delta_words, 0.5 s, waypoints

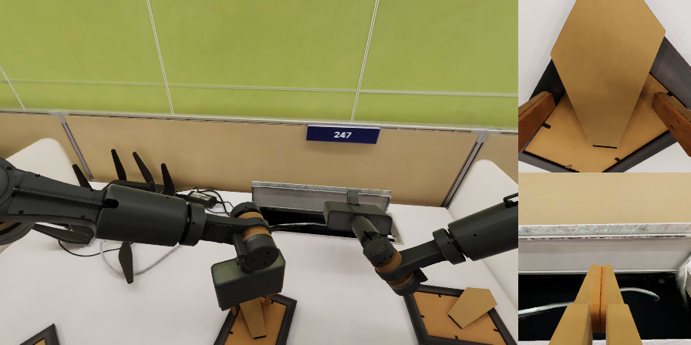R 245 488 538, 13 42 90, 99 1 -14, 0. L -26 570 292, 0 100 -1, 95 0 31, 72. Base. Camera 597, -1 57 82, 100 1 0

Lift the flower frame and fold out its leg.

R left 9 up 25 near 57 tipaway 0 L right 1 down 4 away 1 tipaway 0 close 37 B500500500
